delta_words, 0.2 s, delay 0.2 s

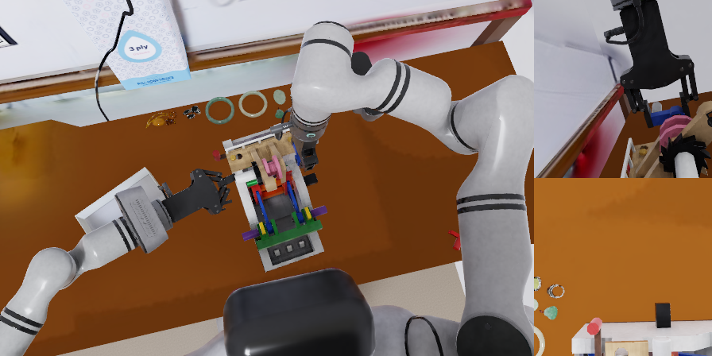R 62 730 241, 0 100 1, 31 1 -95, 43. L -68 745 193, 80 29 53, 45 30 -84, 0. Camera 975, 0 97 25, 100 0 0

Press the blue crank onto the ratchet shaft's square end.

R left 6 near 2 tipaway 0 close 43 L right 2 up 1 tipaway 0
